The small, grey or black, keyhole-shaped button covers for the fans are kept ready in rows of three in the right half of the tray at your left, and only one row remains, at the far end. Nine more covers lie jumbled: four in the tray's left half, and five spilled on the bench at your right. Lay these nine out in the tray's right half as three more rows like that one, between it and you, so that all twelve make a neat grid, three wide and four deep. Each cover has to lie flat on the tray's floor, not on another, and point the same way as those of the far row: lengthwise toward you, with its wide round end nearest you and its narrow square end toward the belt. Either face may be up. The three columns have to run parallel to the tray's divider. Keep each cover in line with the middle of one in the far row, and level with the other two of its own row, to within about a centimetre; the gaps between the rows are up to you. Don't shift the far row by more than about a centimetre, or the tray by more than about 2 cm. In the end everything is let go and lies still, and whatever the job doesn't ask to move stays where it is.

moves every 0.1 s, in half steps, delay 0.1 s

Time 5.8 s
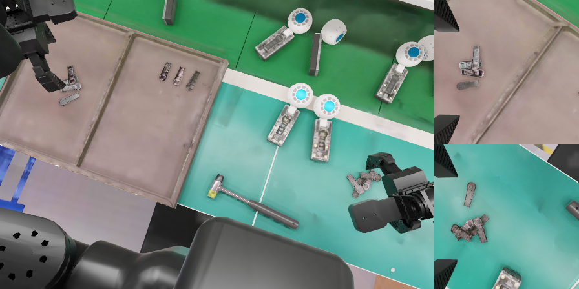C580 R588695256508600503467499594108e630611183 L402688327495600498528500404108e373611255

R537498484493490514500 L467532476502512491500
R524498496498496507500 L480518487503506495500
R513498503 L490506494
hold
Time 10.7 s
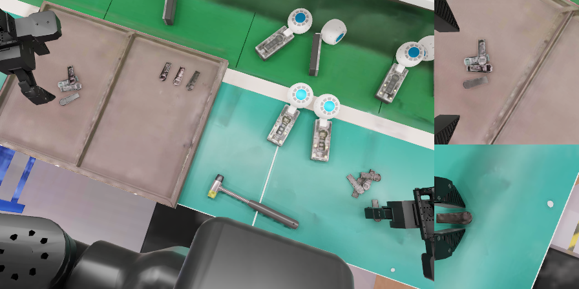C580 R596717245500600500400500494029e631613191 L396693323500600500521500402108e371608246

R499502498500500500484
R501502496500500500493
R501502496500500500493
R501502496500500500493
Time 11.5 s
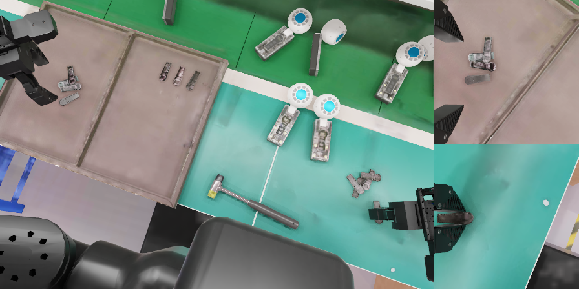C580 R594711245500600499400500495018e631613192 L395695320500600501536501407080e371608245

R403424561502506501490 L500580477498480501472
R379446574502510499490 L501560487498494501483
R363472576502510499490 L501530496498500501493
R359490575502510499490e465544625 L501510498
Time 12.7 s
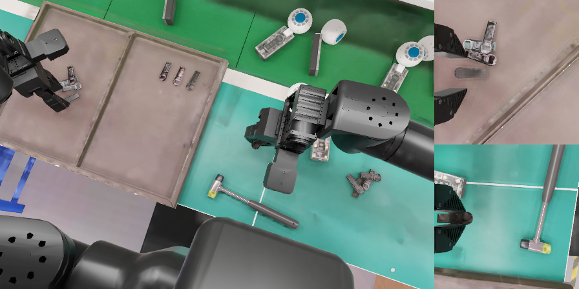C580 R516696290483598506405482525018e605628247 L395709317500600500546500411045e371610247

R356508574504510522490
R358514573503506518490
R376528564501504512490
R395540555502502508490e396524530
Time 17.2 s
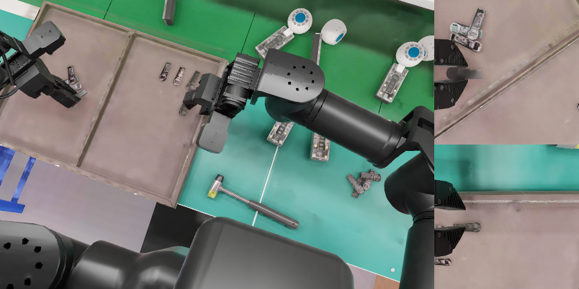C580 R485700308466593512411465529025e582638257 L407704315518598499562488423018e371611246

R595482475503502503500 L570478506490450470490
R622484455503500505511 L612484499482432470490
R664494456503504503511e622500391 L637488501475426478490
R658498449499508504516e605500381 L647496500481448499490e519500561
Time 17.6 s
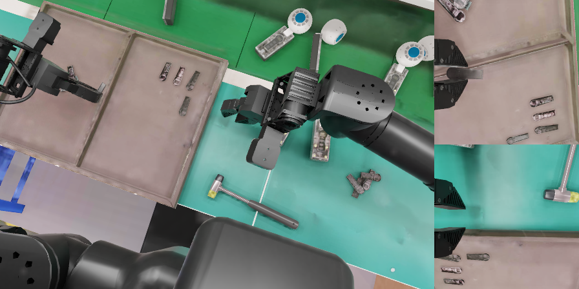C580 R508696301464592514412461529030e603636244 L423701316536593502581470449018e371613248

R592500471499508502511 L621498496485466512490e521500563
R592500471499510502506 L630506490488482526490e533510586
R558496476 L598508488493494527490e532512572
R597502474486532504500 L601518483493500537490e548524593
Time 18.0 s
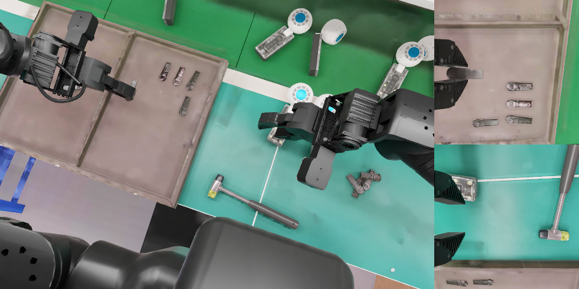C580 R529696294462591515415459533042e618634226 L444701316528596503591475467018e376614259

R608496456476554511500 L602532487496502547490
R642502451470572504500 L586530487496504532490
R633500448467576501500e537458384 L555526489498504515490
R628500445465578493500e524458405 L518516499500500508490
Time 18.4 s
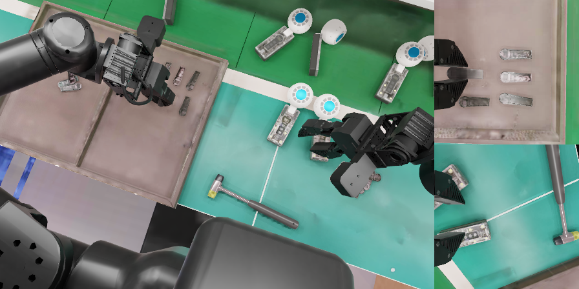C580 R552696286464592514439465571042e627627207 L462706315502600500595498467018e387619277

R626502444465578485500 L507504496
R621514443471574491500
R621526443477572498500
R616546446481558499500
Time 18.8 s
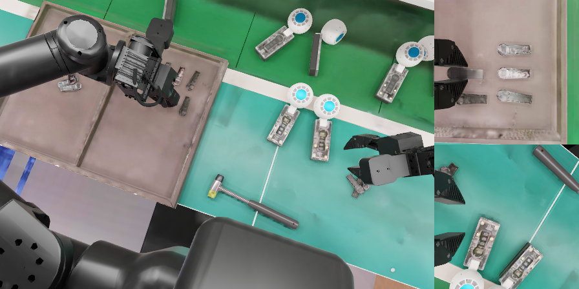C580 R578699275475596509487487598042e630618191 L463708314500600500594500467018e389620280

R599554453487542499500
R569554463491522498500
R543544476495506497500
R518522489
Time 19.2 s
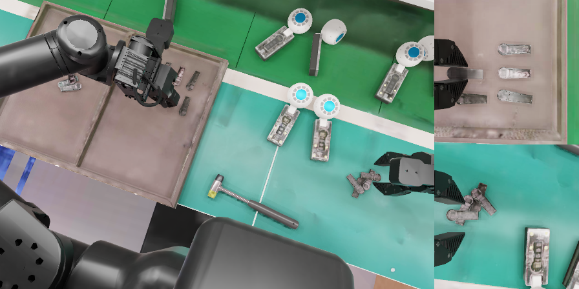C580 R595709268478597508512495599042e631612183 L463708314500600500594500467018e389620280

R509508494
hold
hold
hold
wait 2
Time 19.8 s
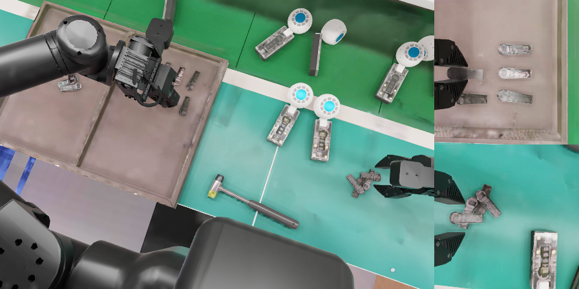C580 R596711267478597507512495599042e630612183 L463708314500600500595500467018e389620279

hold
hold
R496510501500502500488 L501514502
R492522502498502501488 L501530502
R490526501499502502491 L500534500
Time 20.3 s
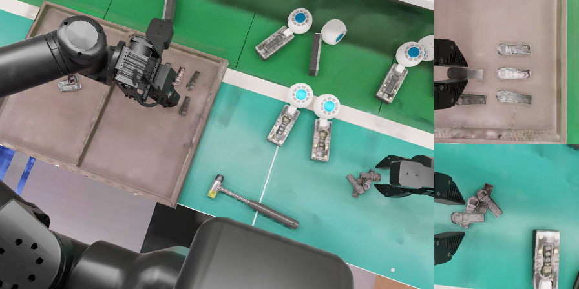C580 R597712267479597507513495599037e630613183 L463709315500600500595500467018e389621280

R492522500 L501528498
R496514499 L501518498
R496508499 L499512498
R498504501500500500479 L500506500500498500514
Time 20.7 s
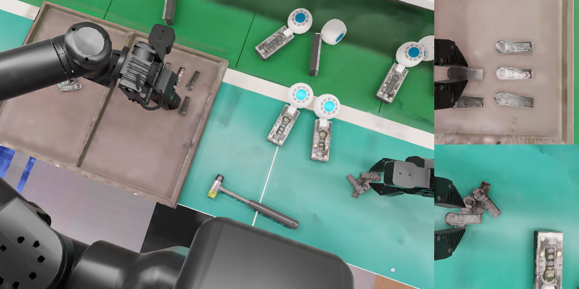C580 R596715267478597507514496599031e630615184 L463714314500600500595500467018e390622280

R496502501500500500479 L500504500500498500509
R496500501500498500484 L502502499500500500506
R496500501500498500491
R496502501500500500491
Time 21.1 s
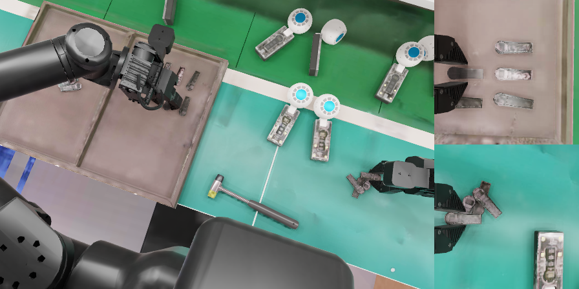C580 R596716267479597507514496599019e630615185 L463714315500600500595500468026e390622280

R498500501500500500492
R494478502 L496482501
R490456503 L492464502
R464426514504506507490 L458444520500494500500
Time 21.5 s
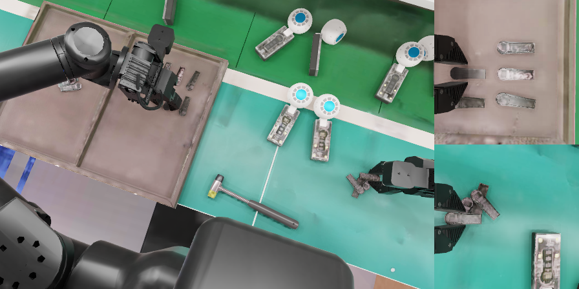C580 R595714266478597506514497599019e630614184 L463712314499600500595500468026e389621279

R437410521508510514490 L427434530502488499500
R406422527507534527490 L389446548504474499512
R387444532502560539490 L371462551502466499512
R384468529493564543490 L359482554500460500515
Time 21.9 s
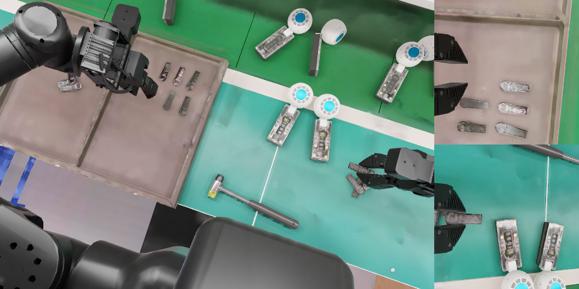C580 R579699270464592515535498594019e631611184 L446702320500600499598500480032e382617271

R430484519493538527490 L420492534502476499510
R435490520491540529490 L418496532502474499506
R451492517494534524490 L446496523500484500500
R444498517484536519490 L409504533501474502500
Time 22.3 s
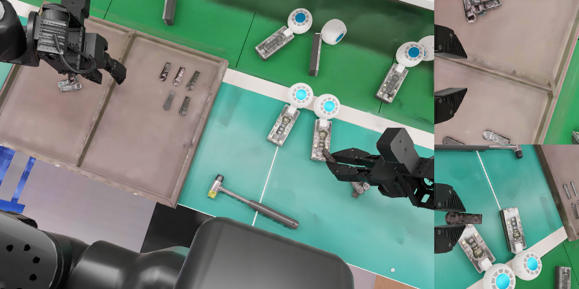C580 R562696275450583525564516576019e631615188 L426700327500600500600500499044e378615264

R452498515481536513490 L448504522501484498500
R428492517477538516490e489566551 L409510531501476502500
R448494516480536511490e488558539 L445508519500484500500
R424494516474540519490 L428518524501482502500
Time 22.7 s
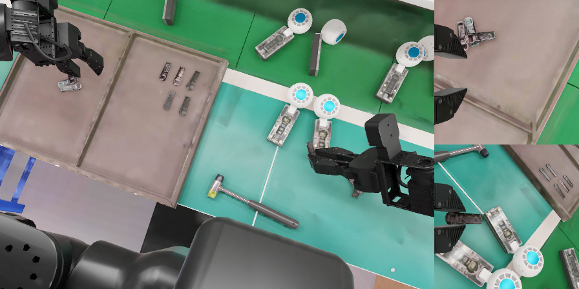C580 R550696277449582527580533551019e629623196 L412702332500600500599500514044e377615263

R446500515476534513490 L460516515499492498500
R417500514470544518490 L435522520498488501500
R391500527460562521490 L447526518500492500500
R362502518455562526490 L450528513501492502500
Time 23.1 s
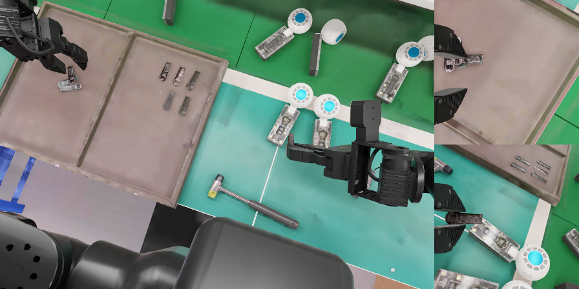C580 R536696282450581529586549512019e624636205 L401706337500600500598500521044e377615264

R352500519466544521490 L480514503
R342498520479524514490e385612574 L492504500
R337496527488508509490e369596583
R334494528494500508490
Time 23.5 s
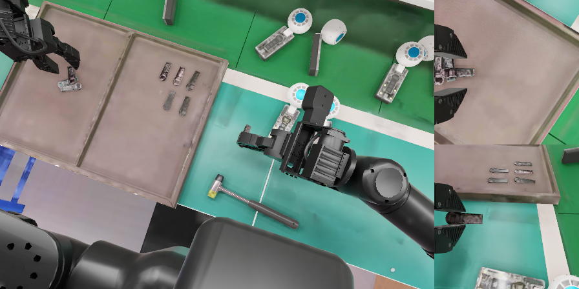C580 R507697287448582526579557476019e605656220 L397708338500600500597500524044e378616265

R339502533495498505490
R338510531495496505490
R361526529494496502490
R379534526494496502490
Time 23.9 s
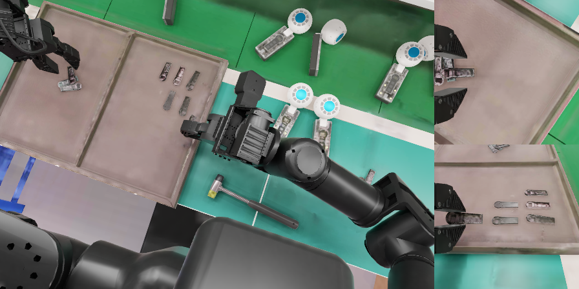C580 R475699294445581522577559474019e580665235 L397708338500600500597500524044e378616265

R420534519
R454530512
R481516507e492490515
R495502503e503490512
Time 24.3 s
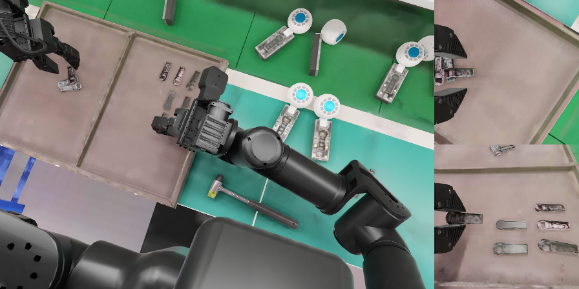C580 R459705297444581519577559474019e567665241 L397708338500600500597500524044e378616265

R503498503
R505500503
R503500503
hold
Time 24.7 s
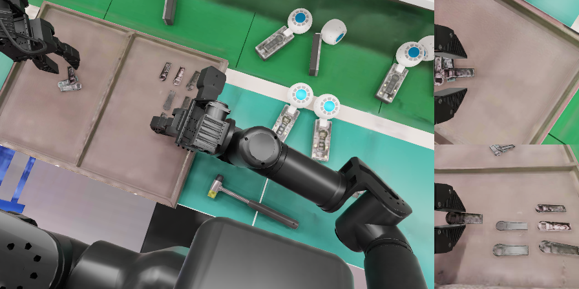C580 R459705297445581519577559474019e567664242 L397708338500600500597500524044e378616265

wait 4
R497514497 L500514500500496500485
R494528493 L501528502500490500485
R496532493 L499530498498492501488
R498528494 L503524497498498501495
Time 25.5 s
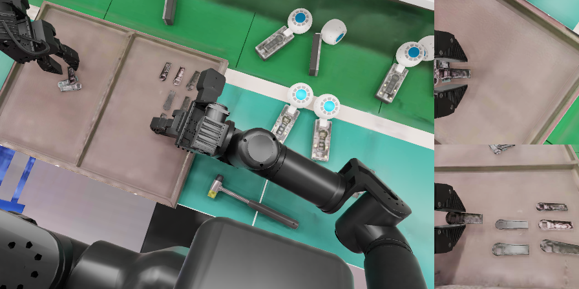C580 R458708297444581520576559474019e567665241 L396712338500600500596500527032e378616265

R499518498e506492509 L502516499
R499514498e509488512 L499510498
R502506501499500498514 L498504501500498500480
R502502499500500500508 L500502500500498500480
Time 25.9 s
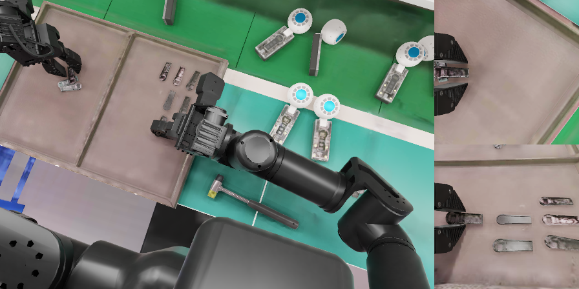C580 R458711296444581519576559474020e568664242 L397714338500600500596500528026e379617266

R502502499500500500505 L500500500500500500486
R500502500 L500500500500500500494
L500500500500500500494
L500500500500500500494
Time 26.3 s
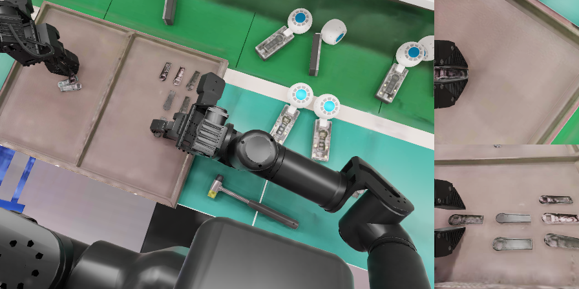C580 R458711296444581519576559474026e568664242 L397714338500600500596500528016e379617265

R504478499 L506478498
R508458498 L512456497
R539438500514486496500 L552436492501512498490
R574432497527474491500 L588428482501522498490
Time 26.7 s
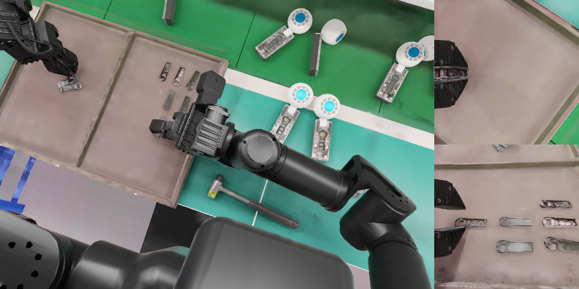C580 R460706295444581519578559477026e571662243 L399709336499600499596501527016e378616265

R605446497543456482500 L628446474503538497490
R616460492554440477500 L645468469504548499490
R628480491557434472507 L654490465502554499490
R629490488558434470507 L657502466501556498490
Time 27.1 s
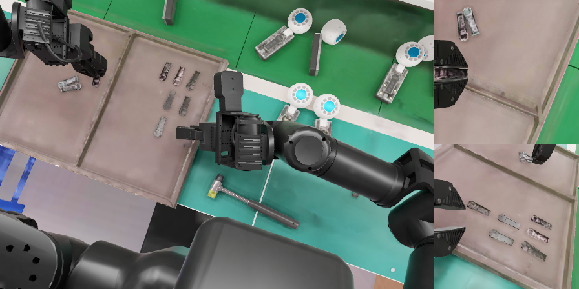C580 R480697292446581525584548525027e590652243 L424701330499600500600501499016e379616267

R638496484547452473512e601450446 L636518468500546500490
R645498478534470479509e598464418 L622530469500536500490e545540550
R648498473514488476511 L581534476500520500490e534540532
R653498467498502469507 L554530484499508498490
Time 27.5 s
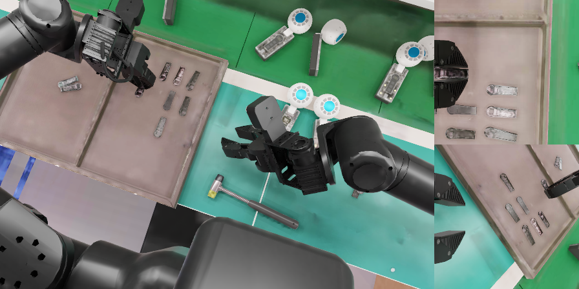C580 R508696288453582532576520562039e611640233 L451705324499600500595501469016e387620277

R647494471492504469500 L522514496
R650496472489504468500 L510502497
R651496468485502467500e530458465
R650498464479502468500e525464469
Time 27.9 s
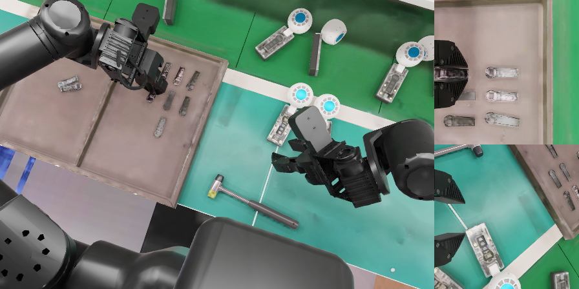C580 R539697279473593525580507560044e621629224 L456708323500600500594500467016e389623279

R642514466477504469500
R642530466477504467500
R619548464478502471500
R599556469483502476500
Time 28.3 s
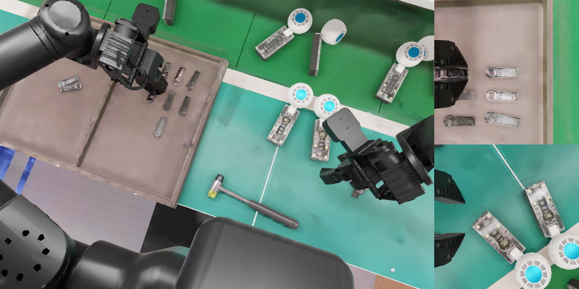C580 R568701271496600509581498559044e624624221 L456708323500600500594500467016e389623279

R564550477488502487500
R537540484492502494500e504496493
R514520492e503490497
R508504498
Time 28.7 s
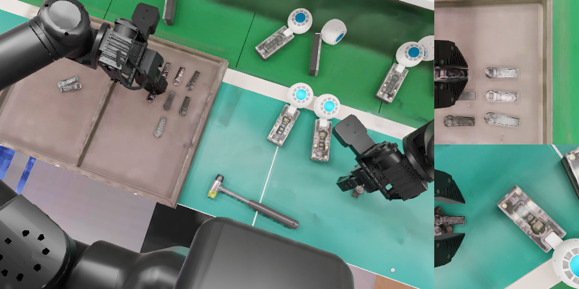C580 R579710267505600502581495559044e625624220 L456708323500600500595500467016e389623279

hold
hold
hold
R502514501500502506484 L499516502
R503528503497502511484 L499530504
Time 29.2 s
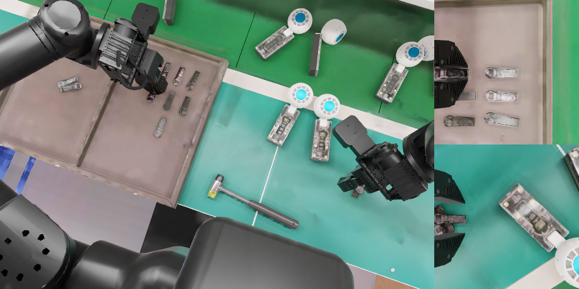C580 R580711267505600501581495559042e625624219 L456708323500600500595500467016e389623279

R504528501498502507488 L502530501
R502524501499502504495 L501526498
R500516500e502486501 L501518498
R500508500e503478505 L501512498
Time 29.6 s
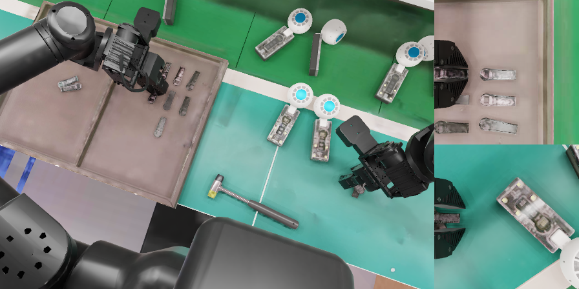C580 R580716268499600500581500558029e625626218 L456713324500600501595500467016e390624279

R504502501501500498481 L502506499498500499514
R502502499499500498481 L502504499498500501510
R502502499499500498486 L501502498500500500507
R504504499499500498495 L503502497
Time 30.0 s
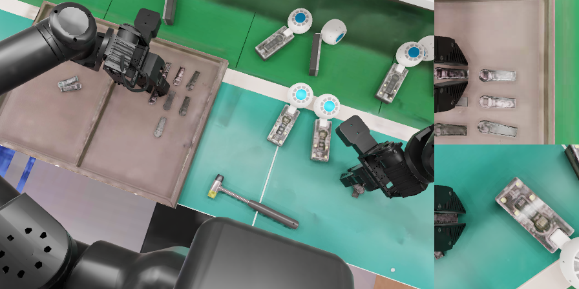C580 R580716268500600500582500558015e625623218 L455714324500600500595500468024e390625280

R502504499500500500495
R502504499500500500495
R502502499500500500504
R500482500 L496480499
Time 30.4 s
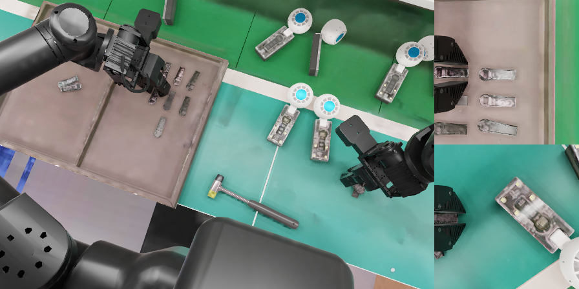C580 R580716268499600500581500558015e625623218 L456714324500600500595500468024e390624279

R498462499 L491460498
R471432508500504500500 L452440505502500491500
R445412513500508500500 L417430506502500483500
R405422523502518499500 L373446511504506482518
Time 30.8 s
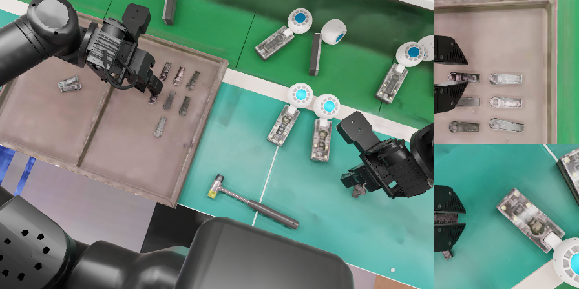C580 R576707267499600499583501556015e625620221 L449706322505600499594495467024e386621275

R379440526501526498500 L360468511506516482518
R360468519499528498500 L368484509509554494515
R358486519500532500500 L388490505513592501507
R353496517500536506500 L386498500516622514500e467468432
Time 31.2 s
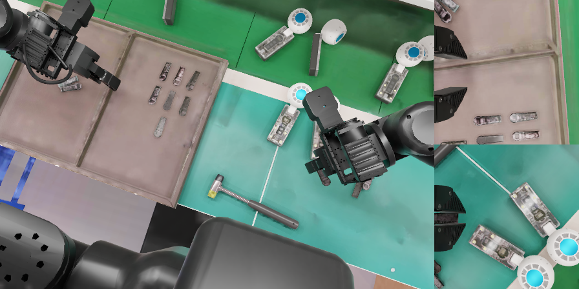C580 R551696273500600500593500536015e617615236 L427702324514599502587488452042e378614264

R353500517503538510500e434512571 L361498498522648527500e461452409
R353500515503538518500e439518558 L345504486519654538500e463446408
R355500514504538524500 L331512465510658553500e468440413
R355500514502538531500 L348522443498634554500e478448433
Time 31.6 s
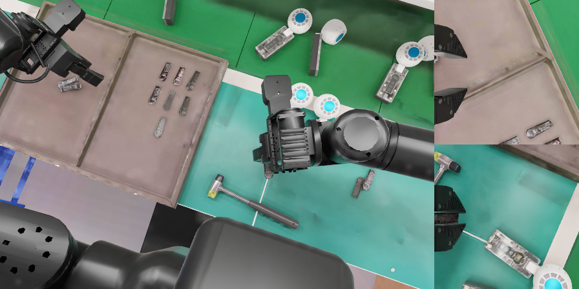C580 R521696278491600504599508506015e605620249 L414705333512598514566503425044e374611257

R350498511501534535500 L367532428489606551500e486460454
R353498515501532535500 L405528432484572540500e492472471
R350498513499530535500 L452518451487534520500e496486486
R351508515501524533500 L493508483497506503500
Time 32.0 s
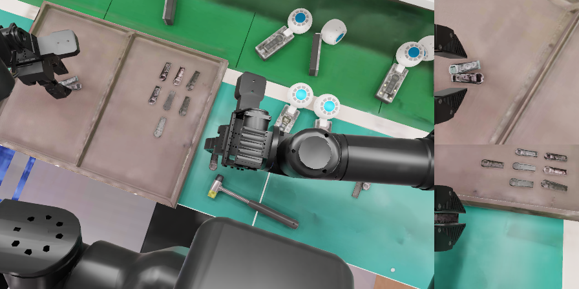C580 R491696283470595511593532480015e592631255 L396708326495599510520511403044e372606250

R350518513500516531500
R370532510499508521500
R391540509501502512500e410558497
R425536506e433546491
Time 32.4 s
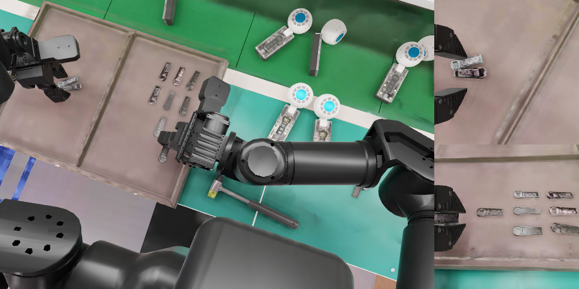C580 R464700287454587517583549472015e576641258 L396709325495599509518510402044e372606250

R452532498
R478516502
R491504498
hold
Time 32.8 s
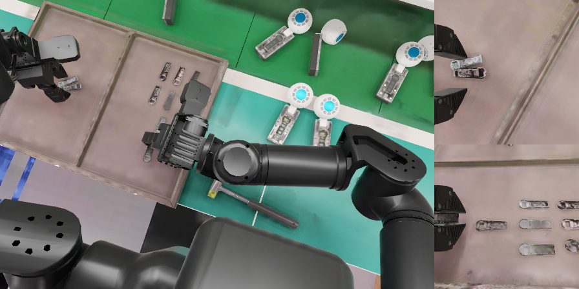C580 R455705287453586517582550472015e567647257 L396709325495599510518510402044e372606250

hold
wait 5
R500514500 L490512501501500502482
R501530502 L480524501501500504482
R502534499 L483528498501500504487
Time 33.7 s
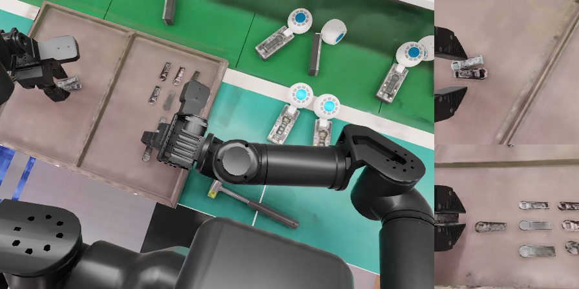C580 R455707288452586517581551472015e567647257 L394710325494599510519511402036e372606250

R502528499 L491524498501500502495
R501518498 L498516499
R501512498e497514490 L499510498
R501508498499500498514e498512492 L502506499500502500482
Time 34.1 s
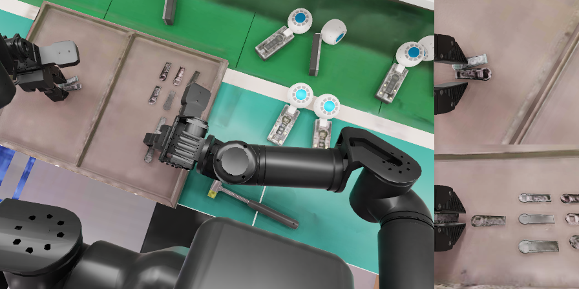C580 R455711288452586517582551472015e567649256 L392714325492599511519512403027e372607251

R502504499498500499510 L502504499500502500483
R501500502500500500507 L502504499500500500488
L500502500500500500495
L500502500500500500495
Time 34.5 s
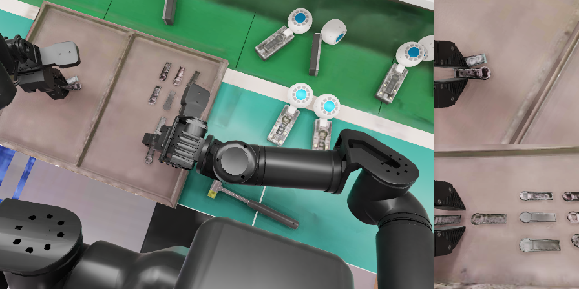C580 R455712288453587516582550472024e566650255 L393714325492599511518512403015e372607251

L500502500500500500495
hold
R500492500 L500494500
R500482500 L500484500
R500468500 L500468500
